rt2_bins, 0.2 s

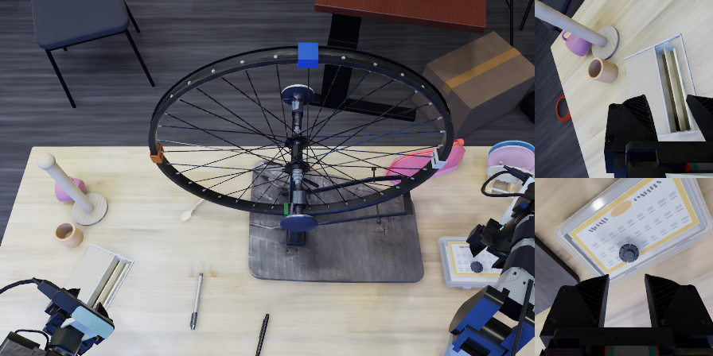R 348 -486 108, 1 -1 -100, -56 -83 0, 45. L 229 427 145, 83 2 -56, -40 -69 -61, 54. Camera 7 1 1117, 48 3 -88, 2 -100 -3

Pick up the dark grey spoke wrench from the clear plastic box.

0 131 125 118 126 124 127 133 128 128 128 128 128 128 110
